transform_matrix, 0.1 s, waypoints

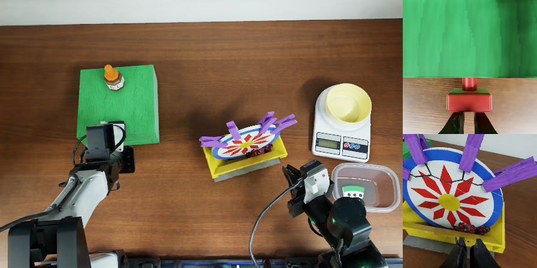R 218 -148 159, 84 42 -34, 45 -89 0, 2. L 301 269 28, 45 3 -89, 6 -100 -1, 10. Camera 28 40 906, 35 1 -94, -1 -100 -1
right matrix: 0.301 0.450 0.841 0.218 0.150 -0.893 0.424 -0.148 0.942 -0.001 -0.337 0.159; gripper: 0.002
left matrix: 0.890 0.058 0.453 0.301 0.048 -0.998 0.033 0.269 0.454 -0.008 -0.891 0.028; gripper: 0.010

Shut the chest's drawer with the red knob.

right matrix: 0.306 0.444 0.842 0.219 0.152 -0.896 0.418 -0.148 0.940 0.000 -0.342 0.159; gripper: 0.042
left matrix: 0.883 0.059 0.465 0.301 0.053 -0.998 0.025 0.269 0.466 0.002 -0.885 0.034; gripper: 0.017
